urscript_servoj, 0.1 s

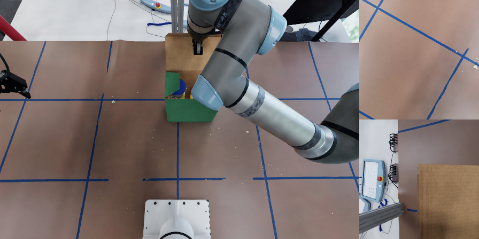R joints 46 -33 95 -102 94 149, 655 -78 346, 50 -2 -87, -87 1 -50, 38. L joints -69 -97 -131 -63 -132 -59, 427 491 326, 1 0 -100, 48 -88 0, 88. Camera 188 -8 796, 35 -1 -94, -2 -100 1
servoj([0.8031, -0.5704, 1.6540, -1.7844, 1.6407, 2.6091]) # right
rq_move(145) # right
servoj([-1.2108, -1.6871, -2.2881, -1.1070, -2.3038, -1.0275]) # left
rq_move(0) # left

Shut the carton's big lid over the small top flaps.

servoj([0.9425, -0.4050, 1.4034, -1.9905, 2.0966, 2.4229]) # right
rq_move(98) # right
rq_move(1) # left
